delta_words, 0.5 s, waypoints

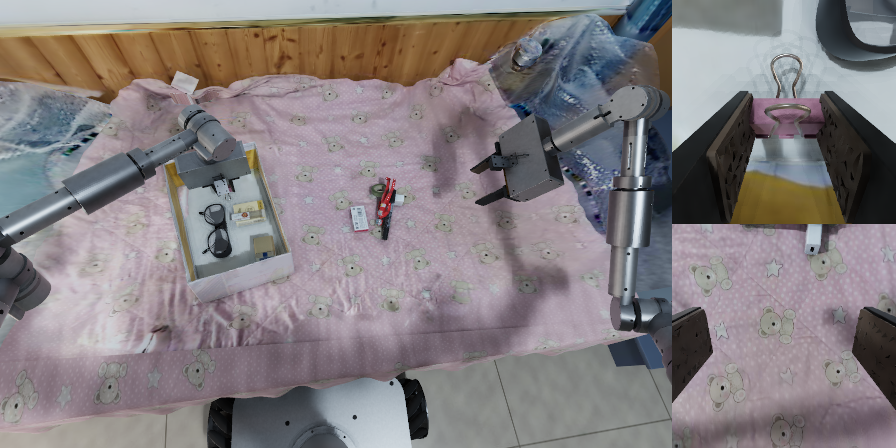R 370 684 412, -41 91 1, 2 0 100, 74. L -235 835 468, -3 100 8, -94 0 -34, 30. Camera 872, 6 91 41, 100 -6 0

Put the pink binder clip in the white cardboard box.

R right 0 open 1 L left 1 down 6 tipaway 0 open 16
